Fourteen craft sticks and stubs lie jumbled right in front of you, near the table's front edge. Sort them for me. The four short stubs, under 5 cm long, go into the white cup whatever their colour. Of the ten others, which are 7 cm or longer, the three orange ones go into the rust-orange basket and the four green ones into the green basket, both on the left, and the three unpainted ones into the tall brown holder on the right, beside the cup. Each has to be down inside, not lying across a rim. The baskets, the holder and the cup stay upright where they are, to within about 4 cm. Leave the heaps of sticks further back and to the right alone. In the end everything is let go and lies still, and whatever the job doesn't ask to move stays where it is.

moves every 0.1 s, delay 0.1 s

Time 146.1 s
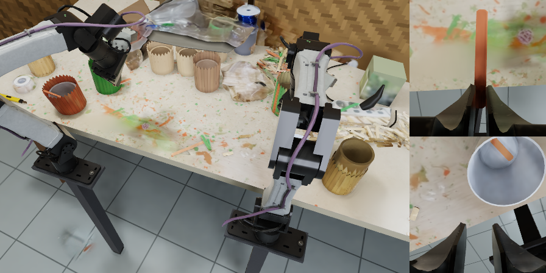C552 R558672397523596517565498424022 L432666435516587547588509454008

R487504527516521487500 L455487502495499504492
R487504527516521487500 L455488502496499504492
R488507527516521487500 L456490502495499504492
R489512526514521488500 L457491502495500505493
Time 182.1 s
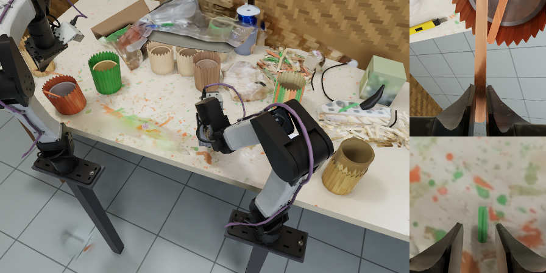C552 R501704412485564575598504517028 L374664447484596523567528431008

R503522494493500496500 L500537507482500498493
R502516496495500497500 L500539505481500498492
R502510498497500498500 L500537503483500498492
R502506498498500499490 L500532501485500498492
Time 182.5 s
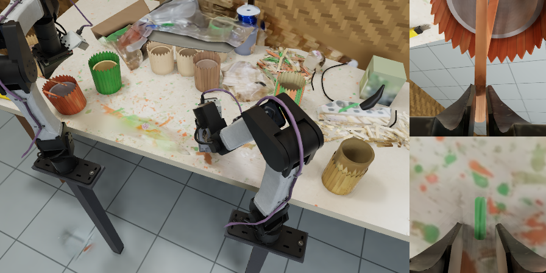C552 R501710411487569571599501517028 L374674449486599507568515428008

R503506496498500499490 L501529499486500498492
R502506495497499499475 L501525497487500499492
R502506495497499499481 L501522496488500499492
R502506495497499499492 L501516496491500499492
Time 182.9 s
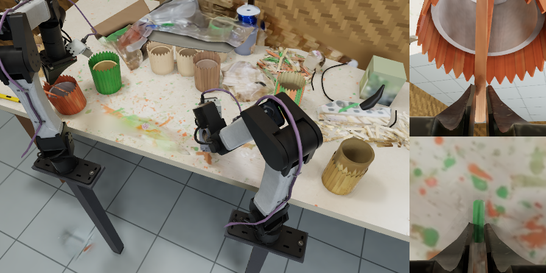C552 R501710411488569572599501516008 L374682450487599496568506427008

R502506495497499499492 L501512496493500499492
R499492499501499502492 L501509496494500499514
R497477503506499504492 L501508495494500499511
R497477503506499504492 L501508495494500499509
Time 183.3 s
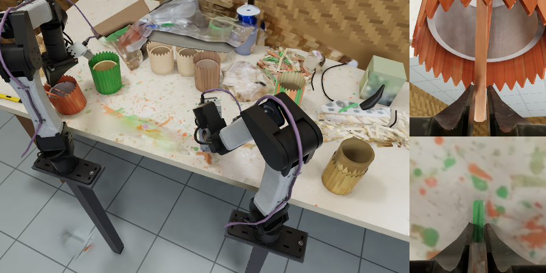C552 R501710411488569572599501516008 L374683450487599494568504427014

R505468502506499504492 L501504495496500500500
R515465498504499503492 L501501496497500500500
R526463493500499500492 L501496496500500500500
R534465490496500498492 L501493496501500500500
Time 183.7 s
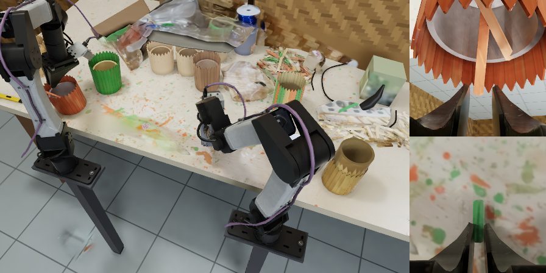C552 R503701412485564576599504516008 L374684450487599493568504427019

R536470486493499495492 L501489496503500500500
R523480489494497496492 L501489496
R523480487493496496492 L501486496504500500516
R526478486492496495492 L501485495505499501516
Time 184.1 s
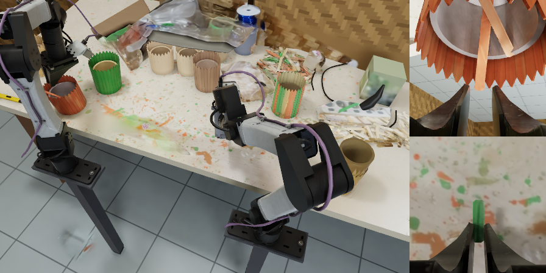C552 R513693411490567574599502512008 L374682450487599496568506427022

R533469486492498495492 L501483495506499501509
R522472490496497497492 L501486495504499500500
R523476486494496497492 L501486495504500500523
R527479483492496496492 L501486495505500501523
